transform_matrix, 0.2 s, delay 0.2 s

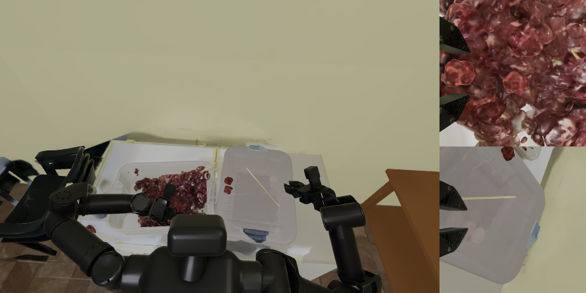R 434 -383 319, 64 35 -69, 48 -88 0, 24. L 326 183 91, 20 -4 -98, -18 -98 0, 57. Camera -111 -61 1265, 62 1 -78, 5 -100 3
right matrix: 0.606 0.477 0.637 0.434 0.330 -0.879 0.345 -0.383 0.724 0.001 -0.690 0.319; gripper: 0.024
left matrix: 0.963 -0.181 0.197 0.326 -0.178 -0.983 -0.037 0.183 0.200 0.001 -0.980 0.091; gripper: 0.057

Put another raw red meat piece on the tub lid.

right matrix: 0.606 0.476 0.637 0.434 0.330 -0.879 0.344 -0.383 0.724 0.001 -0.690 0.319; gripper: 0.025
left matrix: 0.965 -0.182 0.188 0.323 -0.178 -0.983 -0.037 0.183 0.191 0.002 -0.982 0.085; gripper: 0.015
